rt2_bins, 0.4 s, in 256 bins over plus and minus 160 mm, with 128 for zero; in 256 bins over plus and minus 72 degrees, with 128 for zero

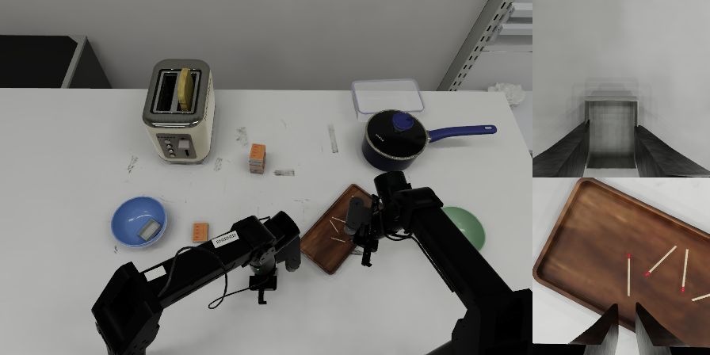R 312 -192 49, 10 35 -93, 96 -28 -1, 12. L 230 18 23, -2 -14 -99, -100 3 1, 33. Camera -14 23 902, 50 0 -87, 0 -100 1

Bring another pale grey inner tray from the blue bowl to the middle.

0 133 141 116 128 128 128 222 127 129 123 128 128 128 165
